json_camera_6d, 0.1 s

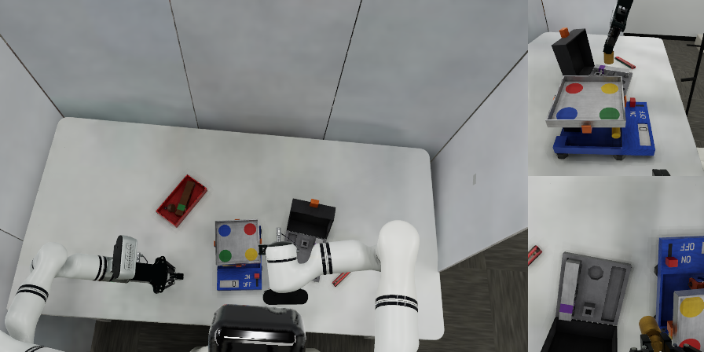R 31 184 1184, -1 6 100, -100 2 -1, 15. L -221 261 1190, 77 22 60, 2 93 -37, 2. Camera 1323, 0 -37 -93
{"right": {"position": [0.031, 0.184, 1.184], "rotation": [0.022, 0.998, -0.063, -1.000, 0.021, -0.013], "gripper": 0.015}, "left": {"position": [-0.221, 0.261, 1.190], "rotation": [0.643, -0.292, -0.708, 0.018, 0.930, -0.367], "gripper": 0.002}}

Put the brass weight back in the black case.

{"right": {"position": [0.056, 0.199, 1.194], "rotation": [-0.061, 0.996, -0.063, -0.998, -0.061, 0.012], "gripper": 0.000}, "left": {"position": [-0.221, 0.261, 1.190], "rotation": [0.643, -0.292, -0.708, 0.018, 0.930, -0.368], "gripper": 0.002}}
